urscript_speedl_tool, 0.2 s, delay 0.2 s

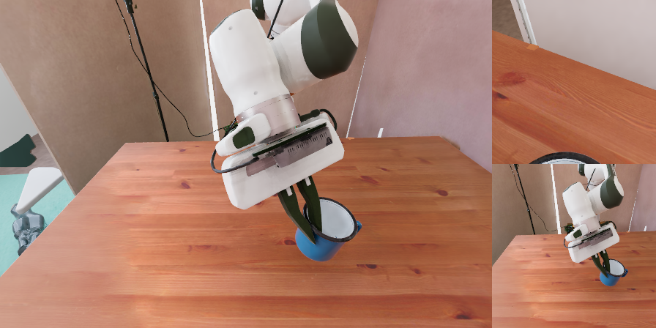R 97 299 239, 35 84 -43, -87 11 -49, 9. Camera 413, -2 55 83, 100 4 0

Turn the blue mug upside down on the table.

speedl(in_tool([-0.113, 0.041, -0.060, -0.07, -0.45, 0.03]), a=5)
rq_move(254)
